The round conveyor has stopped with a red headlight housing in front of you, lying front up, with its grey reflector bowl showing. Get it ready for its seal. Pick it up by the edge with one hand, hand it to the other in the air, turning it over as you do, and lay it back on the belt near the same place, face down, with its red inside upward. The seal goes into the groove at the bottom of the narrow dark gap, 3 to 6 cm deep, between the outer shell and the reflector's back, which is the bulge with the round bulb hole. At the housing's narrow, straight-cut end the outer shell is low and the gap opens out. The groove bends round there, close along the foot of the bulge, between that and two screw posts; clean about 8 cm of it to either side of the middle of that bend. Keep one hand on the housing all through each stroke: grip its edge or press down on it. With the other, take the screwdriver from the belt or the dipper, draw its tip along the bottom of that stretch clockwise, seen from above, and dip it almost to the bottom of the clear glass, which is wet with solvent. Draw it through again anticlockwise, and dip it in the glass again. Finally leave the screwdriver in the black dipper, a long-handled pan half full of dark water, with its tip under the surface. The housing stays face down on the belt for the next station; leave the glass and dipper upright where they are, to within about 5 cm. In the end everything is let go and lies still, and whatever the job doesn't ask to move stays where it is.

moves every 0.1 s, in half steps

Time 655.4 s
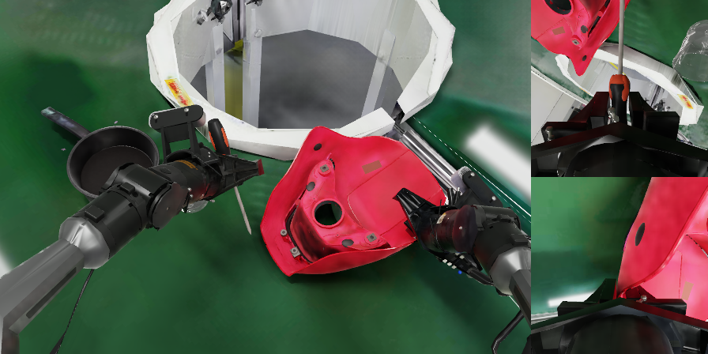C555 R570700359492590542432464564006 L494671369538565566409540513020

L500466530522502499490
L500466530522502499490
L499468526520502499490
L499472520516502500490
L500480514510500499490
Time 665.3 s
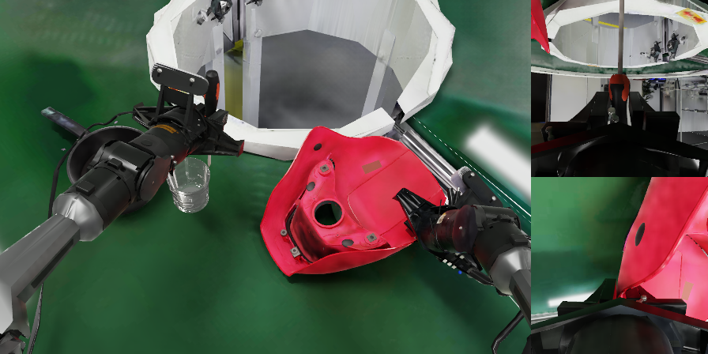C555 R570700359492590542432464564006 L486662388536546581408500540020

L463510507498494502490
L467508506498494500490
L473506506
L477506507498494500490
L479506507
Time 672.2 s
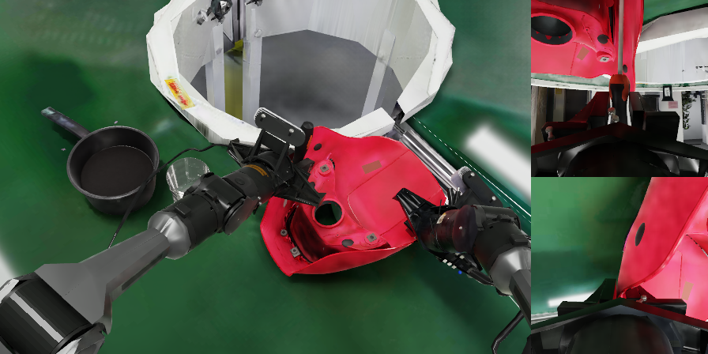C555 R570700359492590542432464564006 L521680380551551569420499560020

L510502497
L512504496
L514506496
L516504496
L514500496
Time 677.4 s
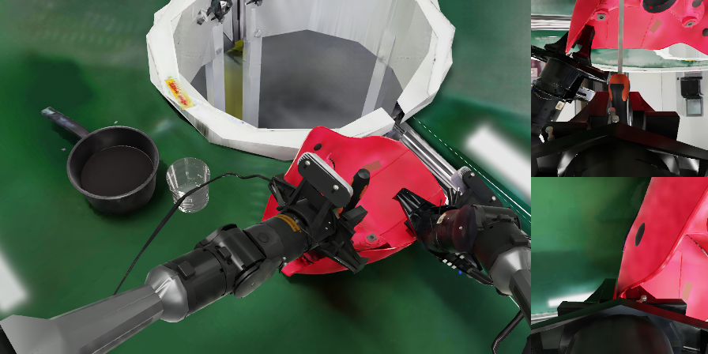C555 R570700359492590542432464564006 L536664352568542560435496576020

L442478564500480498490
L434498567496480501490
L432506566494480503490
L430508566494480503490
L450510549496486503490
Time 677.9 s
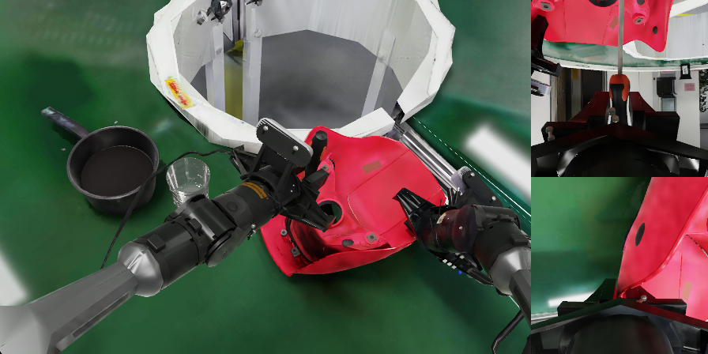C555 R570700359492590542432464564006 L522662364559542569425497566020

L448510547496484503490
L440508550496484501490
L430510554494480501490
L443512544494484503490
L441516540492484501490
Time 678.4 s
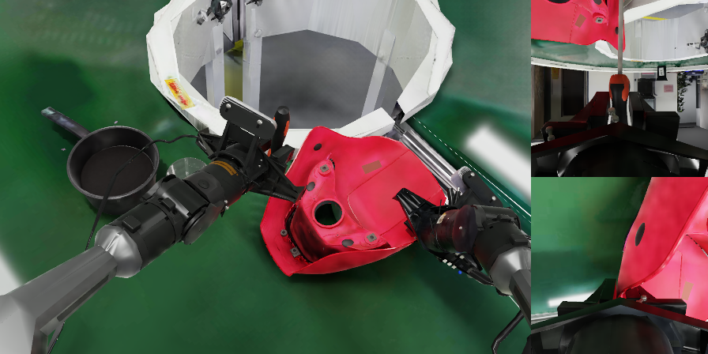C555 R570700359492590542432464564006 L511662373552543574418498558020

L435516543494484503490
L426516548494482503490
L440518538494486503490
L438520534492484503490
L430522536492484503490
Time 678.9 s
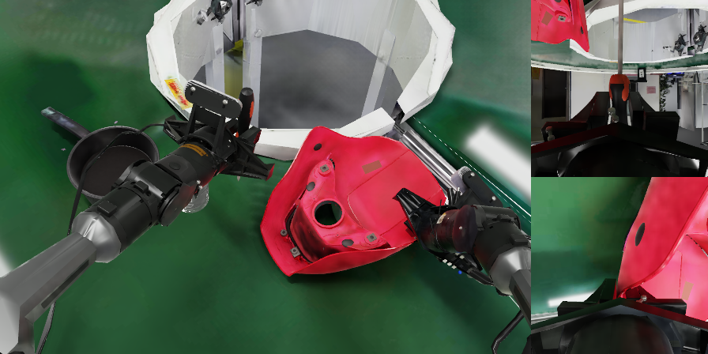C555 R570700359492590542432464564006 L498661380544543579413499549020

L424522538492482501490
L436522533492486503490
L445520525492486501490
L452520520494488503490
L456518518494490501490
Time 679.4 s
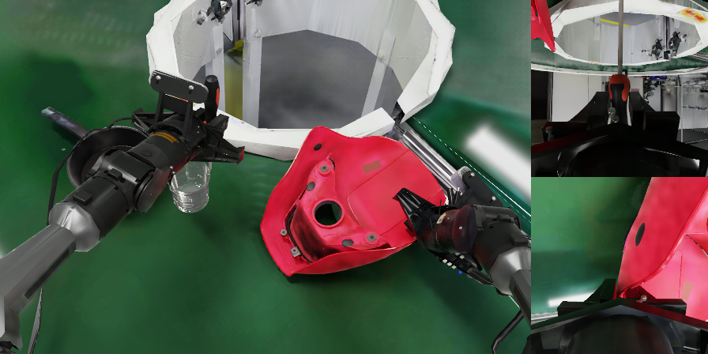C555 R570700359492590542432464564006 L487661385536545582409500541020

L460520517494492503490
L466520517494492503490
L472520514494492501490
L475520511494494501490
L477520509494494501490
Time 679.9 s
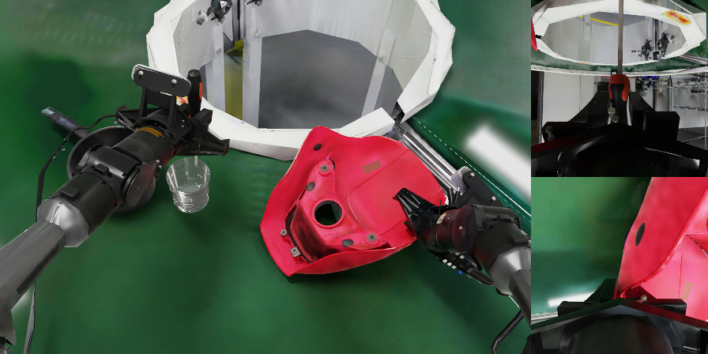C555 R570700359492590542432464564006 L481661387533545583407500536020

L477520509494496503490
L479520509494496503490
L483520508494496503490
L489520508494496501490
L493520505494498501490
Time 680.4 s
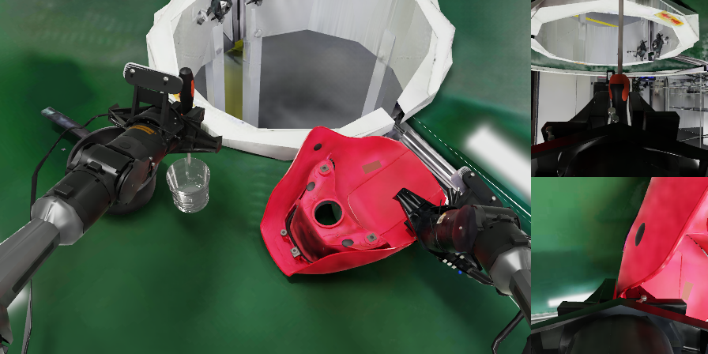C555 R570700359492590542432464564006 L478662388531545584406500534020

L495520505494498503490
L495520505494498503490
L495520505494498503490
L497518504
L499514504
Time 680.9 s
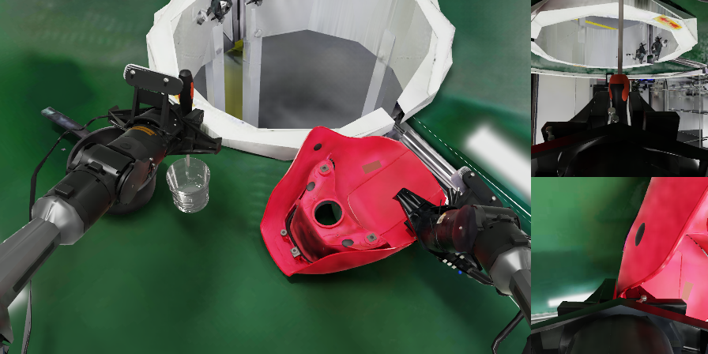C555 R570700359492590542432464564006 L478663388530547583406500534020

L499510504
L501504504
hold
hold
hold
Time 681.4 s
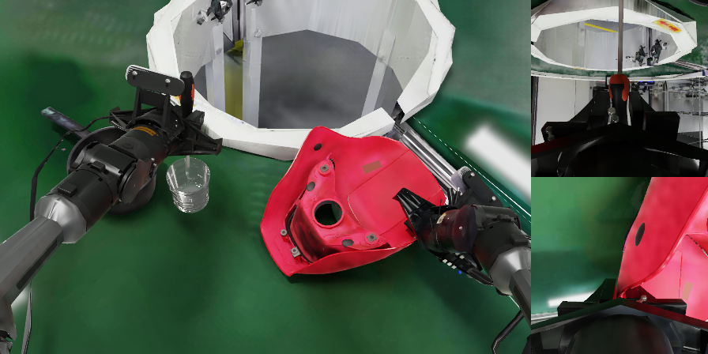C555 R570700359492590542432464564006 L478664389530548583406500534020

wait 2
L500530500
L498560500
L500562498
L500574498
L500576500
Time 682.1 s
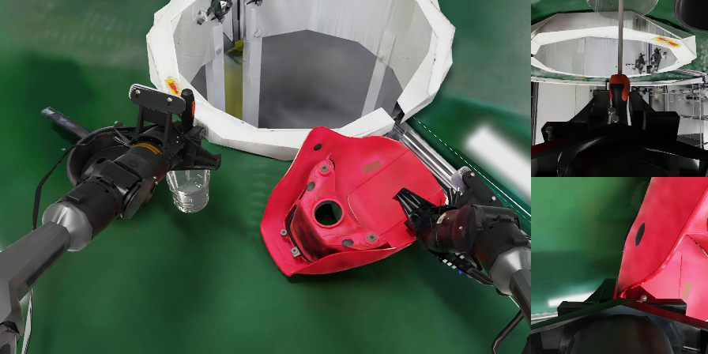C555 R570700359492590542432464564006 L478674388530548582406500535020

L500560500
L498552500
L498542500
L498526500
L500514498
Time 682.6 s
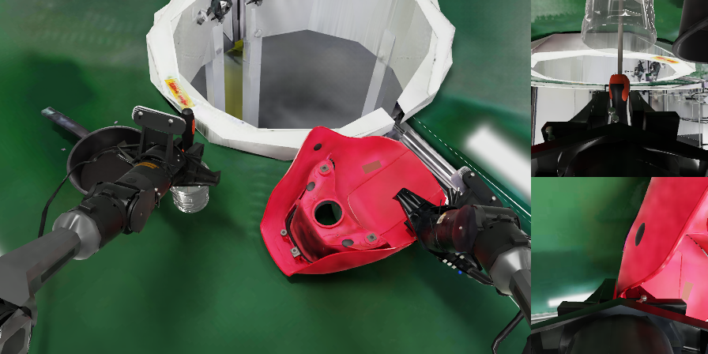C555 R570700359492590542432464564006 L477684389530548582406500534020

R500500500500500500530 L502474498
R500500500500500500530 L502440500
R500502500498500500521 L502416500
L496400499503502504490
L490400497499500508490
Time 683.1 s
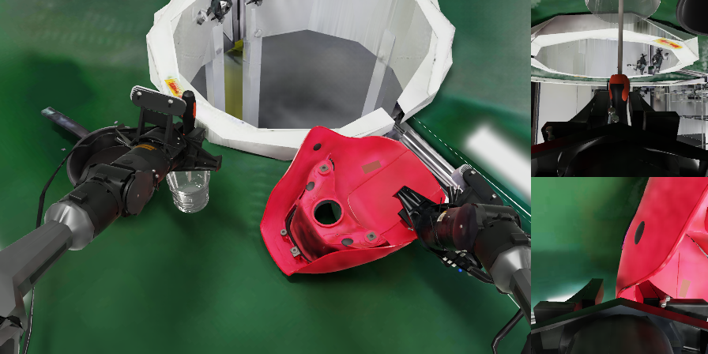C555 R570699360492590543432464563035 L478673389531548582406500535020

R499506494 L481404496496500513490
R499506494 L483434496495498509490
R504484483 L469456494488500520490
R506462473 L457470494480504531490
R515444462502502500500 L445494497475506540490
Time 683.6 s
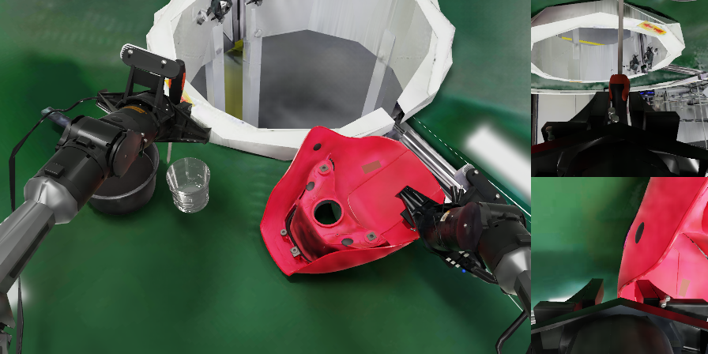C555 R570696357492590543432464564035 L472660390524557578407490536020

R522436455504504499500 L440516504472508544490
R531444445504508499500 L440546506467508543490
R536452439504510499500 L438560506463508543490
R526476456502506498500 L436566502463510541490
R515494476 L433566499461510539490
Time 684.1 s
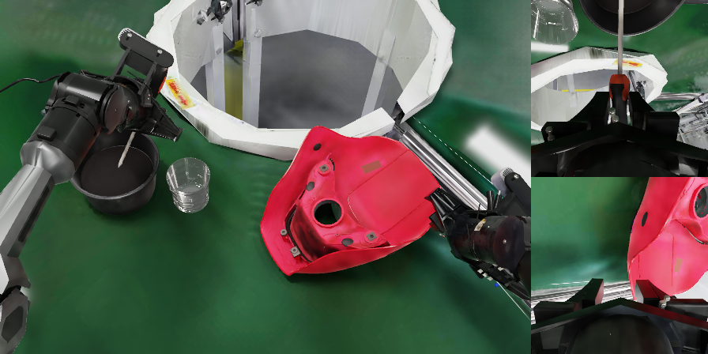C555 R576684349494588548435461565035 L460667393509577563415474545020

R505508489 L448572503466510533490
R503512492 L463580507469508524490
R503510492 L473584510472506520490
R501510494 L485588510476504513490
R501508496 L493586509479502509490
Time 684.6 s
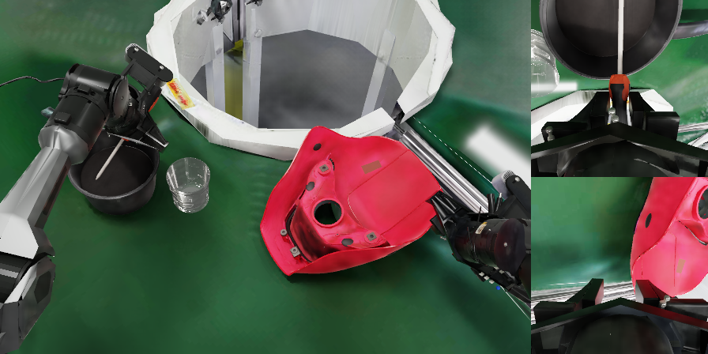C555 R576684348494588547434461565035 L454684398501587549420471553020

R502506498 L497570504483500506490
R500504498 L491560493489500506490
L486552484492500503490
L487540481
L491528481
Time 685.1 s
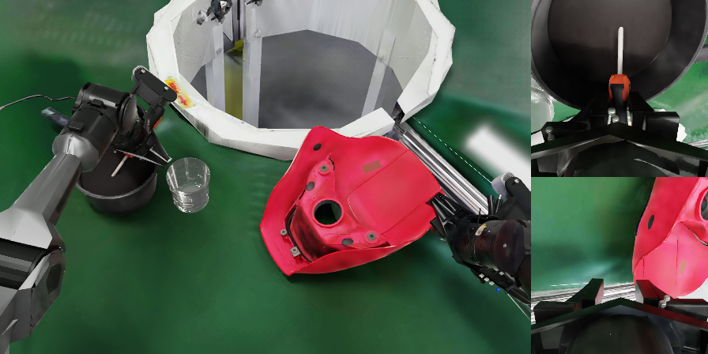C555 R576685348495589546434462565035 L453696399500589546421472554020

L493514481494500503514
L498504482494500503511
L498496484496500501508
L498496482
L498496482
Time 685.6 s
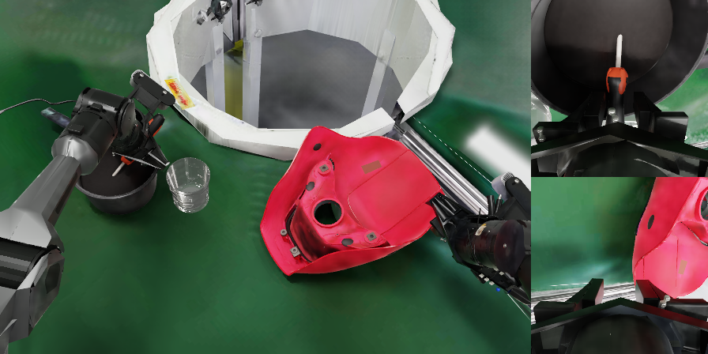C555 R576685348495589546435462565035 L452698399499589546421471554030

L500498482494500501500
L499474474498500500500
L499454466500500500500
L502432469506502499500
L503428477510502499500
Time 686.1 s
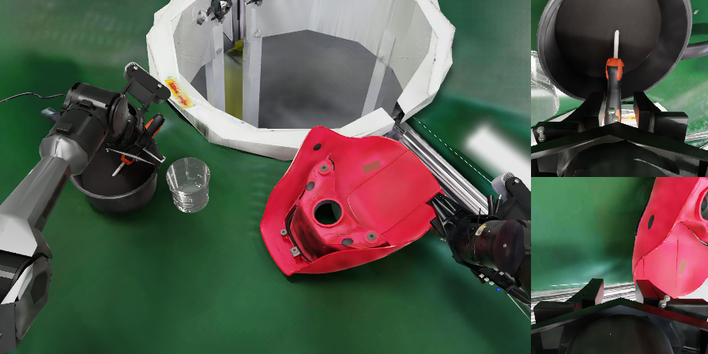C555 R576685348495589546435462565035 L452688396500587549421470553030

L504438481508502499500
L502454488506500499500
L503466490504500499500
L501474494504500499500
L501478496
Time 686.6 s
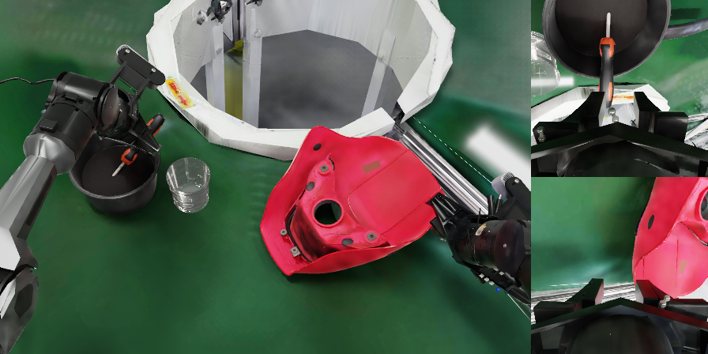C555 R576685348495589546435462565035 L452678394502584555421468552030

L501484496502500500500
L502486498
L502484498504500499500
L502484498
L502484500
